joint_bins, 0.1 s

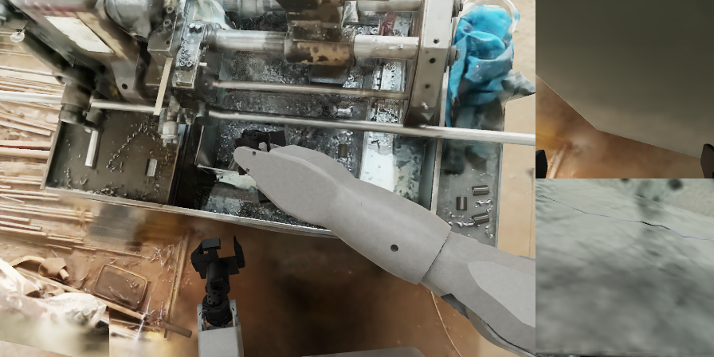R joints -83 -11 90 61 32 35 66, 764 90 45, 31 7 -95, -1 100 7, 20. L joints -5 8 0 -97 -1 41 -1, 603 295 -204, 78 11 -61, 1 -99 -16, 89. Torso joints -450. Base. Camera 496 -55 882, 23 17 -96, -13 -97 -20

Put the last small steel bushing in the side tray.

128 128 128 130 126 128 131 22 128 128 128 128 128 128 128 253 128 128 128 128
